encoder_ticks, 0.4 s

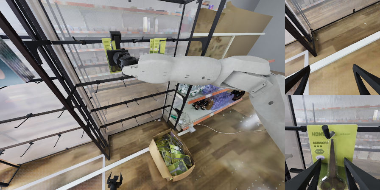R joints -103 -27 89 103 -98 0 -55, 682 129 1187, 92 37 10, 37 -93 0, 48. L joints 8 6 -3 -7 -19 -53 -14, 397 294 147, 93 -2 -37, -14 -95 -28, 89. Torso joints -529. Base. Head -9 35. Camera 158 51 1257, 80 -13 -58, -17 -99 -1
878,1742,3065,3223,938,2044,1423,48,2134,2115,2011,1971,1832,1446,1887,89,-529,0,0,2048,1947,2450

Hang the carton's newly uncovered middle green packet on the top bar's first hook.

878,1740,3063,3240,935,2044,1413,50,2134,2115,2011,1971,1832,1446,1887,89,-529,0,0,2048,1947,2450
